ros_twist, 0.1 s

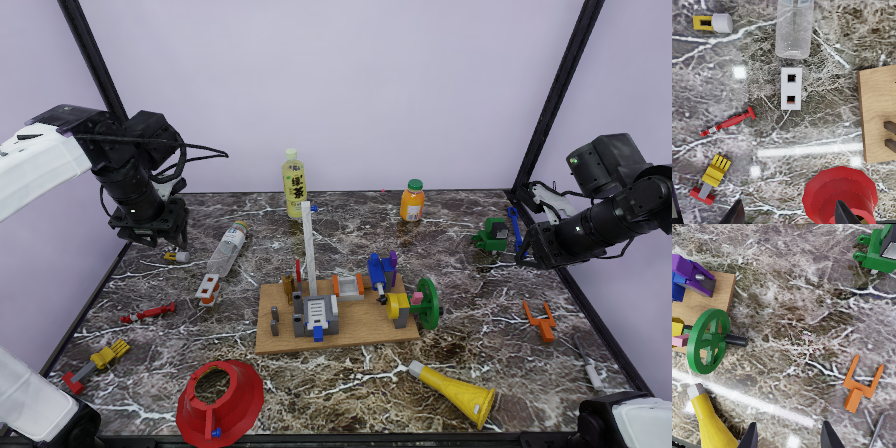R 237 -331 222, 42 21 -88, 27 -96 -10, 36. L 283 302 224, 21 1 -98, -7 -100 -2, 53. Camera -171 -6 653, 76 1 -65, 0 -100 -1

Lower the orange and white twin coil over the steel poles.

right_twist: {linear: {x: 0.000, y: 0.000, z: 0.000}, angular: {x: 0.00, y: 0.00, z: 0.00}}
right_gripper: {position: 0.036}
left_twist: {linear: {x: 0.005, y: 0.004, z: -0.131}, angular: {x: 0.00, y: 0.00, z: 0.00}}
left_gripper: {position: 0.054}
